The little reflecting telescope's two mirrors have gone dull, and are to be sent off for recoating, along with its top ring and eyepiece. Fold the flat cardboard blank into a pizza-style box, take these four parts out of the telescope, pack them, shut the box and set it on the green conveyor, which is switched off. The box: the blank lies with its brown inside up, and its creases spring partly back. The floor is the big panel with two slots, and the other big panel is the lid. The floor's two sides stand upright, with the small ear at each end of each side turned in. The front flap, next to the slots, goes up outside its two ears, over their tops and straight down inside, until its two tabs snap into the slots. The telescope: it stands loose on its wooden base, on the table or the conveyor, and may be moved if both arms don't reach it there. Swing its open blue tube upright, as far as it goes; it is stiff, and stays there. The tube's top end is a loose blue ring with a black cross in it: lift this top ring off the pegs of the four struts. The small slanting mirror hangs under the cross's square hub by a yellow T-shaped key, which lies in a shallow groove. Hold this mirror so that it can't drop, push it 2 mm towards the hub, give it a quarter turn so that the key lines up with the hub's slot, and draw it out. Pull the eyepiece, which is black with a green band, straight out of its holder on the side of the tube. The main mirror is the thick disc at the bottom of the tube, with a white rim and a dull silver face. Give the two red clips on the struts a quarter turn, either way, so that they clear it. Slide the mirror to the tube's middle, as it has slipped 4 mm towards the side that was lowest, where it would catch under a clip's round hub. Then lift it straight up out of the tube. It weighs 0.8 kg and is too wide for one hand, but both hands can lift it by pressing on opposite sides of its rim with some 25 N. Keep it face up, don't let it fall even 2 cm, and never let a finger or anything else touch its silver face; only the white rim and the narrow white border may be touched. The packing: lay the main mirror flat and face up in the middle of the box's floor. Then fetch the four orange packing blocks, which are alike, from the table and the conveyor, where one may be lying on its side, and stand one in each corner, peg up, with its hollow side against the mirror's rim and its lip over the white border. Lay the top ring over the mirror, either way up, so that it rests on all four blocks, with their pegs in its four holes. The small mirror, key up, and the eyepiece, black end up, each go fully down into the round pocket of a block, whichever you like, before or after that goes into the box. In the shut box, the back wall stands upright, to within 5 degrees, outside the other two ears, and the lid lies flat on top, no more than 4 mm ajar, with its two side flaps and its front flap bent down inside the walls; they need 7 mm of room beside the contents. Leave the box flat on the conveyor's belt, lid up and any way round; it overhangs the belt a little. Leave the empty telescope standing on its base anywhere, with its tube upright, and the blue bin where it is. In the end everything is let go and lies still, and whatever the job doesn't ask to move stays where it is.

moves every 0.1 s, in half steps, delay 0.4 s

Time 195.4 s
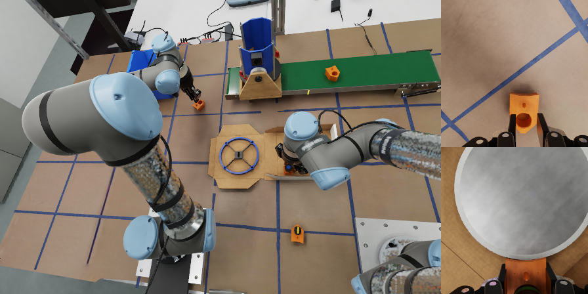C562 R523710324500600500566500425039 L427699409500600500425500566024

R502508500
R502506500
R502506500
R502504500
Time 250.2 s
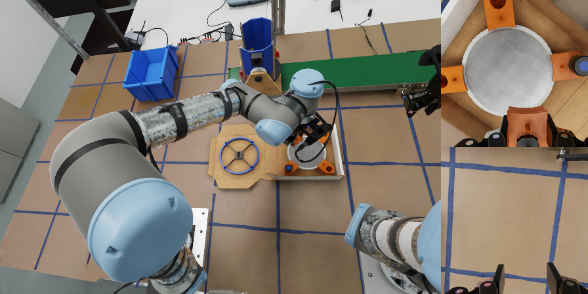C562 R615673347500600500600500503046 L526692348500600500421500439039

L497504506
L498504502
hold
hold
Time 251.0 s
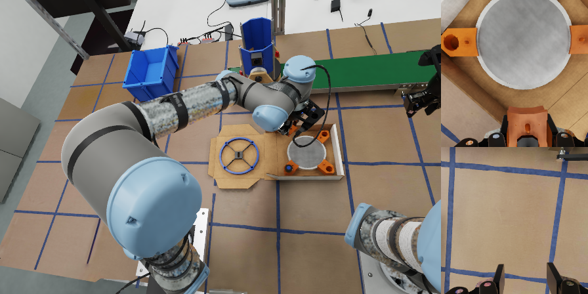C562 R615673347500600500600500503046 L524692355499600499425499434039

L500522498500500498490
L500534498498500496490
L500542500
L498544500496500496490
L498536500
L498534500
L500532500
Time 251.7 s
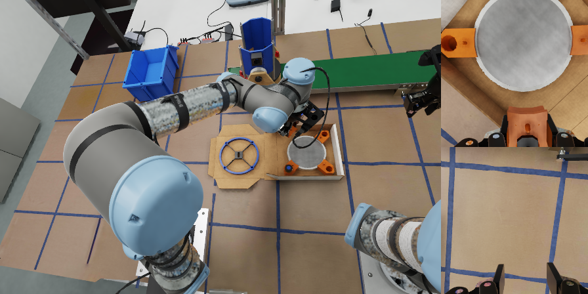C562 R615673347500600500600500503046 L524695354500600499425500434039

L500532500
L500532500
L500530500
L498528500
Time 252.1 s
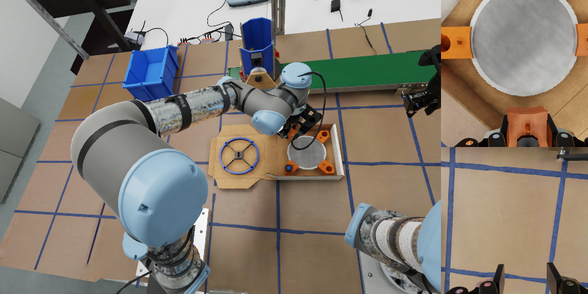C562 R615673347500600500600500503046 L524699354501600498425500434039

L498526500
L498524500
L500520502
L500518502
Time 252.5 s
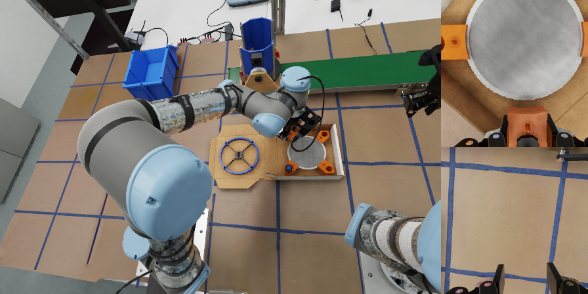C562 R615673347500600500600500503046 L524703354501600498425500434039

L500516500
L502514498
L502514498
L502512496
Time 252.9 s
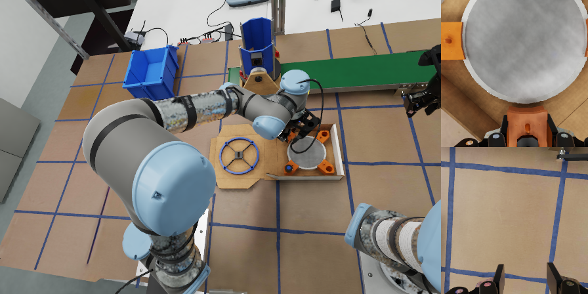C562 R615673347500600500600500503046 L524706354501600498425500434039

L502510496
L502508496
L504508496
L504506496
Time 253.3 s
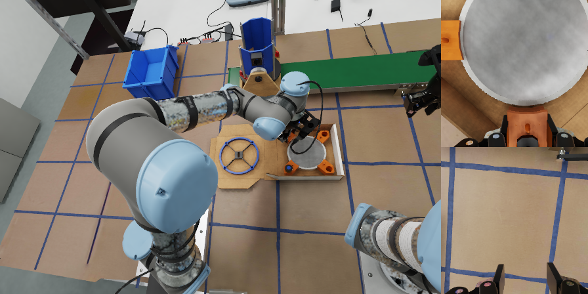C562 R615673347500600500600500503046 L524707354501600498425500434039

L504506496
L504506496
L504506496
L502508496
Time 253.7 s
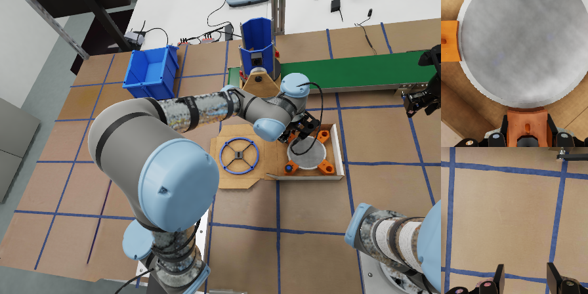C562 R615673347500600500600500503046 L524708354501600498425500434039

L502508498
L502508498
L502508498
L502508498
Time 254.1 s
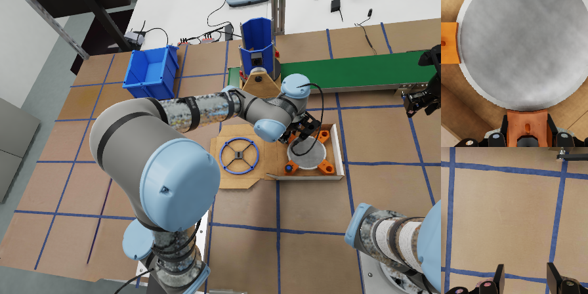C562 R615673347500600500600500503046 L525709354501600498425500434039

L502506498
L500506498
L500504498
hold
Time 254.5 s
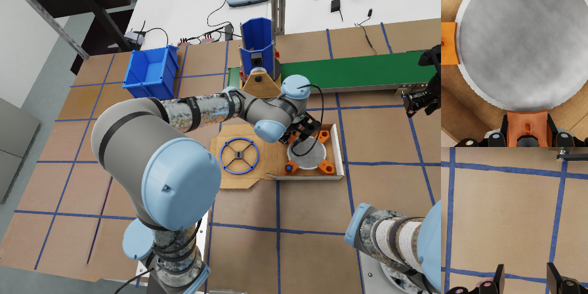C562 R615673347500600500600500503046 L525710354501600498425500434039

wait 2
L500500498500500500514
L502500500500500500509
L502500500500500500509
L502500500500500500509
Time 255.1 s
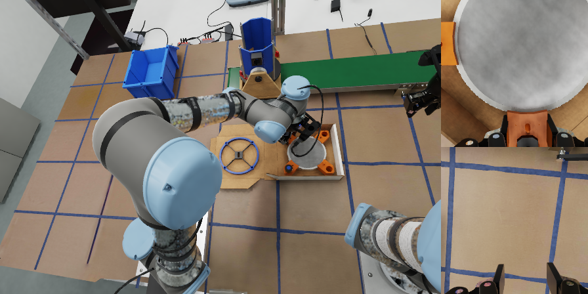C562 R615673347500600500600500503046 L525710353501600498425500434039

L500500500500500500509
hold
hold
hold
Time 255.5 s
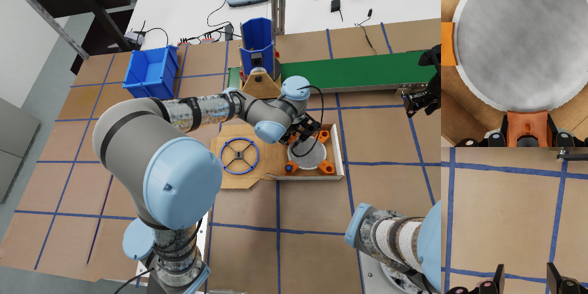C562 R615673347500600500600500503046 L525711353501600498425499434050

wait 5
L500488500
L500476500
L500464500
L502454500
L502452500
L502452500
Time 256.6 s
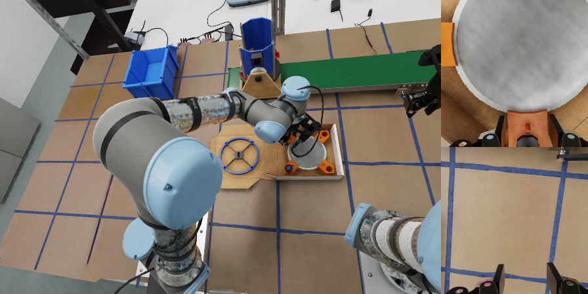C562 R615673347500600500600500503046 L525710353501600497425499434047

L500450500
L500450498
L500450498
L502450498
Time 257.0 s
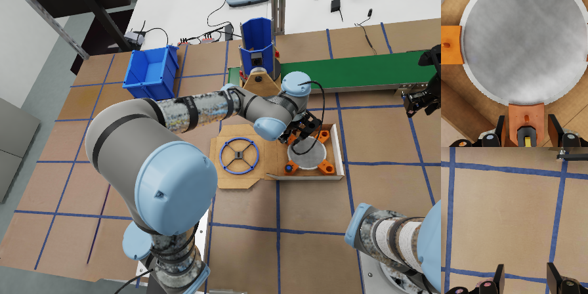C562 R615673347500600500600500503046 L525706353501600497425499434047

L502448498
L502450498
L502462498
L502474498
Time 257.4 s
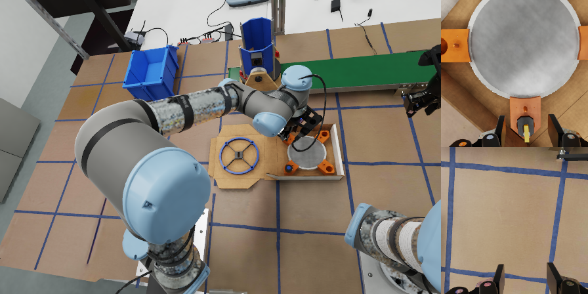C562 R615673347500600500600500503046 L525700354501600497425499434047

L502486498
L502492498
L502496498
hold
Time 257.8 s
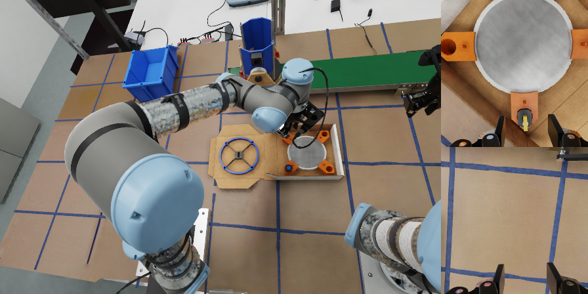C562 R615673347500600500600500503046 L525694354501600497425499434047

hold
hold
hold
hold
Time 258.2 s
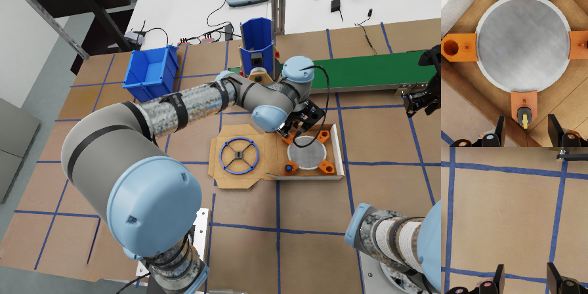C562 R615673347500600500600500503046 L525693353501600498425499434047

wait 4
L482504501500494500500
L442506503500476500500
L384510500500452502500
L325512490502428502500
L277518474502406502500
L251526454502394504500
L304522458502416502500
L315528445502416502500
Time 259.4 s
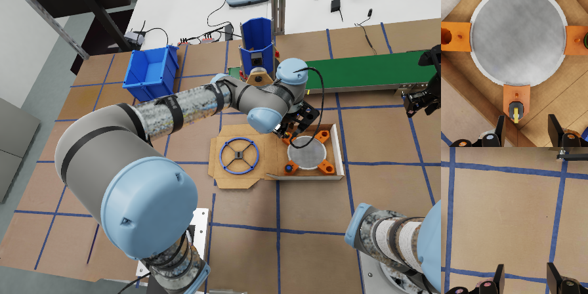C562 R615673347500600500600500503046 L516694353501600498433499426047

L341528441502426502500
L371524446502438502500
L410518459502456502500
L446510474502472502500
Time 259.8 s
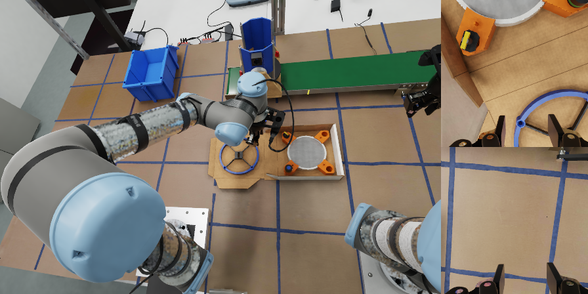C562 R615673347500600500600500503046 L490697349501600499467499406047

L471504486500484500500
L485500493500492500500
L494498498
hold
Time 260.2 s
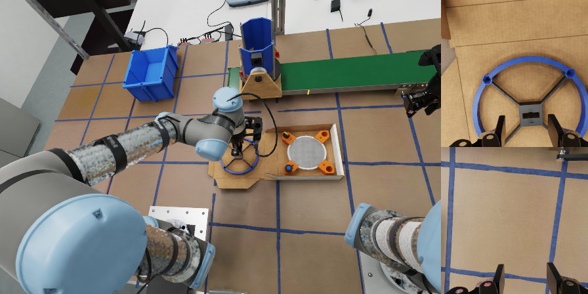C562 R615673347500600500600500503046 L475700343500600500490500400047

hold
hold
hold
hold
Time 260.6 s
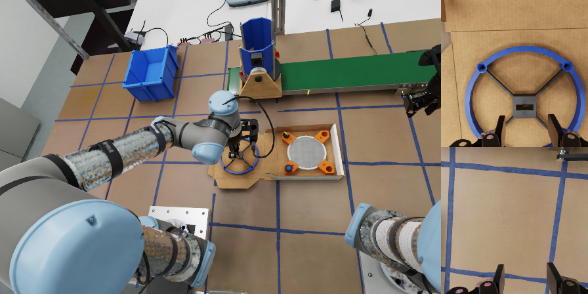C562 R615673347500600500600500503046 L473700342500600500494500400047

L502512500
L502524502
L500536502
L500546500
L500550498
L500552498
L500552498
L500546500
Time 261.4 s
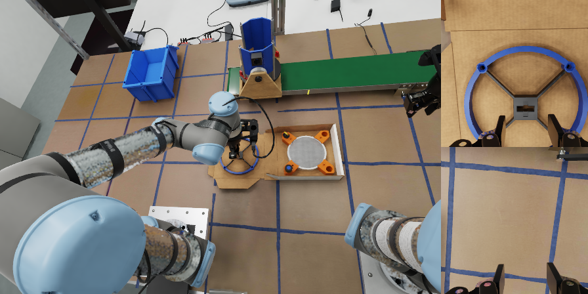C562 R615673347500600500600500503046 L473703342500600500494500400047

L500538500
L500532500
L498522498
L498516498
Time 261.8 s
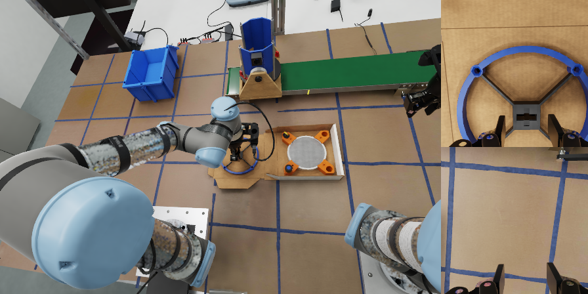C562 R615673347500600500600500503046 L473708342500600500494500400047

L498510498500500500460
L500506498500500500460
L500504498500500500460
hold
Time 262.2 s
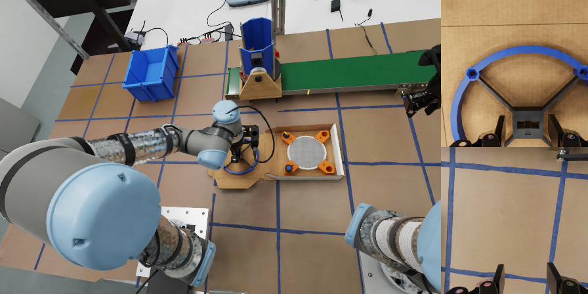C562 R615673347500600500600500503046 L473711342500600500494500400047

L500504498500500500462
L500502500500500500468
L500502500500500500468
L500502498500502500468
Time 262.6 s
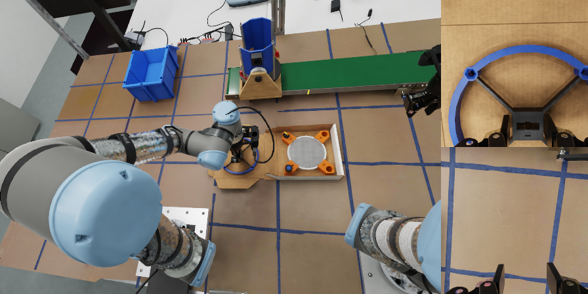C562 R615673347500600500600500503046 L473712342500600500494500400035

hold
hold
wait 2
L500490498
L500478498
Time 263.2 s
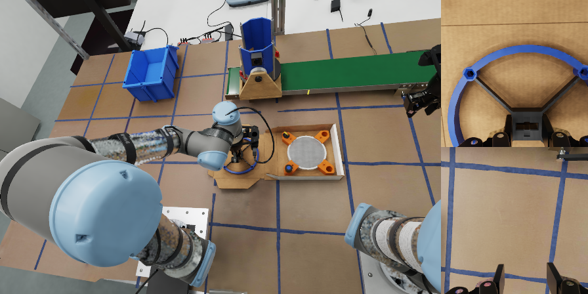C562 R615673347500600500600500503046 L473712342500600500494500400032

L500466498
L500456502
L500452502
L500450502
L500448502
